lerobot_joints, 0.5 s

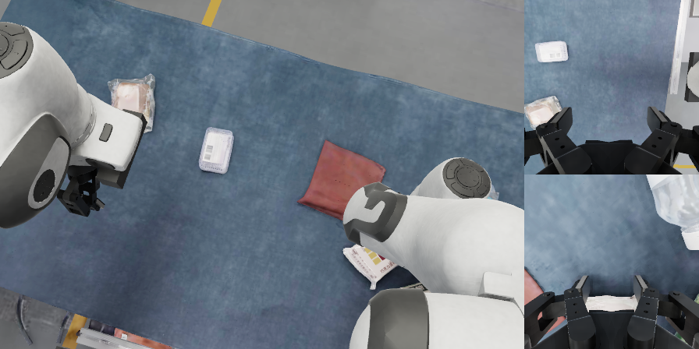R joints 21 19 -19 -147 18 163 -19, 434 -265 22, -2 -1 -100, -66 -75 2, 52. L joints -1 -41 0 -153 -1 112 45, 329 240 323, 1 -1 -100, -100 1 -1, 85. Camera 147 -40 1019, 32 8 -94, 25 -97 0
{"right_j1.pos": 20.7, "right_j2.pos": 18.5, "right_j3.pos": -18.6, "right_j4.pos": -147.1, "right_j5.pos": 18.3, "right_j6.pos": 162.6, "right_j7.pos": -19.0, "right_grip.pos": 61, "left_j1.pos": -0.7, "left_j2.pos": -41.5, "left_j3.pos": -0.2, "left_j4.pos": -153.3, "left_j5.pos": -1.1, "left_j6.pos": 112.1, "left_j7.pos": 45.0, "left_grip.pos": 100}

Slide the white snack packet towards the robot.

{"right_j1.pos": 30.8, "right_j2.pos": 12.1, "right_j3.pos": -20.9, "right_j4.pos": -158.4, "right_j5.pos": 22.1, "right_j6.pos": 168.6, "right_j7.pos": 6.3, "right_grip.pos": 61, "left_j1.pos": -0.7, "left_j2.pos": -41.5, "left_j3.pos": -0.2, "left_j4.pos": -153.3, "left_j5.pos": -1.1, "left_j6.pos": 112.1, "left_j7.pos": 45.0, "left_grip.pos": 100}
